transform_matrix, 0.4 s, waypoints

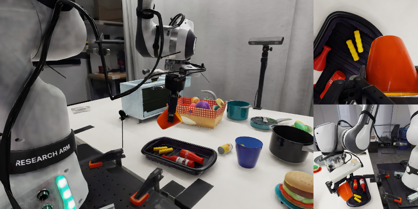R 443 68 114, -10 10 -99, 76 66 0, 73. Camera -70 -396 360, 66 70 -27, 71 -70 -4
matrix: -0.649 0.755 -0.096 0.443 0.748 0.656 0.103 0.068 0.141 -0.005 -0.990 0.114; gripper: 0.073

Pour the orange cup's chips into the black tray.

matrix: -0.620 0.763 0.186 0.499 0.728 0.647 -0.226 0.040 -0.292 -0.005 -0.956 0.104; gripper: 0.033
